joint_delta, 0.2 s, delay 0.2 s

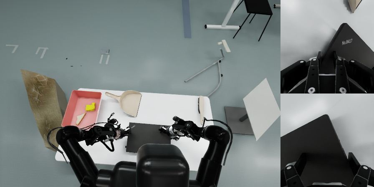R joints 93 -21 -34 87 9 4 -32, 347 -137 44, 8 17 -98, -43 -88 -19, 84. L joints -76 41 24 -103 5 6 15, 336 138 51, 29 -42 -86, 47 -72 51, 29. Camera -16 47 1278, 49 2 -87, 7 -100 2

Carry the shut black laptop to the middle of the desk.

R497554488467522503534496 L532504492517524476465497
